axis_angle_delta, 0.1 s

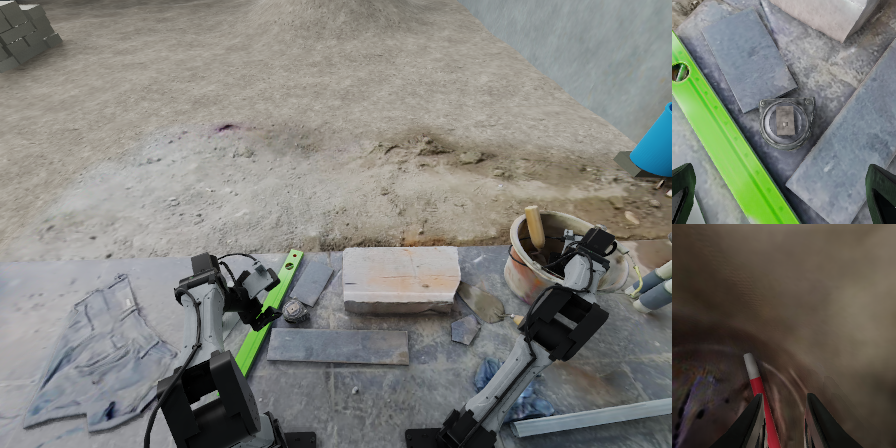R 437 -675 67, 42 -45 -79, -46 -85 24, 24. L 312 229 156, 36 -51 -78, -82 -58 0, 98. Camera -46 44 868, 66 0 -75, -2 -100 -2

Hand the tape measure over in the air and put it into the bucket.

right position: -0.2 0.1 1.2; rotation: 0.81 -0.54 -0.22 0.4; gripper: 2.4
left position: 0.2 -0.9 -3.5; rotation: -0.40 0.58 0.71 1.3; gripper: 9.8
